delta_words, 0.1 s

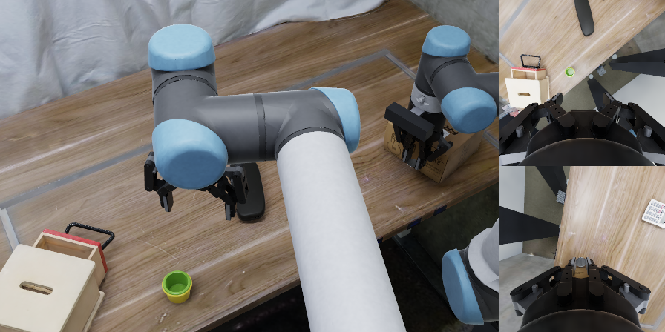R 340 924 884, 0 100 0, -70 0 72, 22. L -75 718 581, 1 100 -2, 98 -2 -18, 85. Camera 1013, 0 73 68, 100 0 0

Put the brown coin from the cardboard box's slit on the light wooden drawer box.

R left 3 up 15 away 1 tipaway 0 close 22
